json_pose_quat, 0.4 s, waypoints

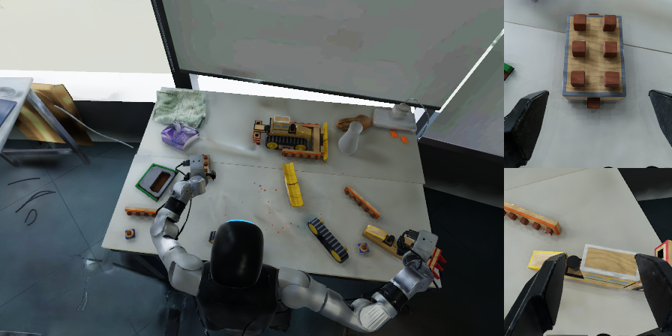R 173 -522 152, 75 -29 -60, -37 -93 -1, 54. L 426 197 56, 69 10 -72, 15 -99 1, 82. Camera -153 -39 1107, 51 3 -86, 7 -100 0
{"right": {"position": [0.173, -0.522, 0.152], "rotation": [0.079, 0.877, -0.168, 0.442], "gripper": 0.054}, "left": {"position": [0.426, 0.197, 0.056], "rotation": [0.026, -0.924, -0.073, -0.375], "gripper": 0.082}}

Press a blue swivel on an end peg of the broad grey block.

{"right": {"position": [0.152, -0.463, 0.130], "rotation": [0.025, 0.906, -0.045, 0.420], "gripper": 0.053}, "left": {"position": [0.445, 0.200, 0.037], "rotation": [0.030, -0.924, -0.071, -0.375]}}
